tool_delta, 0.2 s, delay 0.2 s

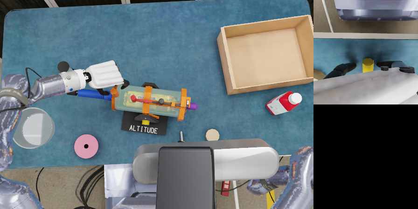R 110 1113 9, -2 97 24, -100 0 -6, 37, tips -31 76 148, -33 127 147, -39 82 102, -49 85 83, -67 89 77. L -144 894 202, 20 87 -45, 91 0 40, 41, tips 39 75 144, 44 129 140, 48 81 97, 58 84 76, 74 85 68. Camera 1124, 0 99 17, 100 0 0

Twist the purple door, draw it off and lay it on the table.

R486493453491515520514t500498501i500503501 L486522481494506502459t497516490i498479492
